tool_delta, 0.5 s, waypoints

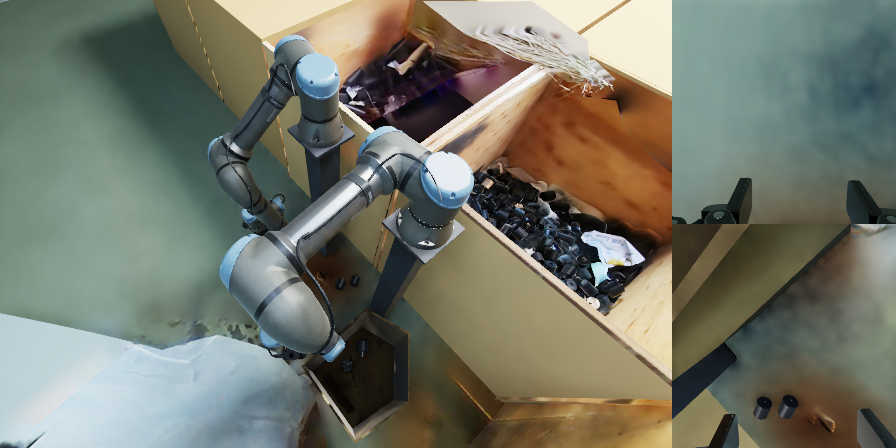R -102 1271 240, 31 93 21, -95 31 0, 76. L -370 1518 763, 8 99 8, 57 -11 81, 64. Camera 1674, 0 87 49, 100 0 0

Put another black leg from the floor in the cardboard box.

R350567740496517526499 L500500500500500500499
